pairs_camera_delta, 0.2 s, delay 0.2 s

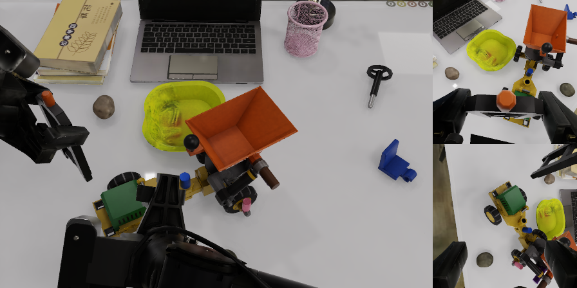R -80 113 507, -31 3 95, 12 -99 7, 78. L -200 -36 556, 50 1 86, 68 62 -40, 66. Camera 726, 0 -56 -83

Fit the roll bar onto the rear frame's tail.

R: position x=-14 y=+34 z=+26 rotation rx=+1.9 ry=+5.9 rz=+1.2 grip=+1 | L: position x=+12 y=+38 z=+15 rotation rx=-0.6 ry=+6.1 rz=+7.4 grip=-41
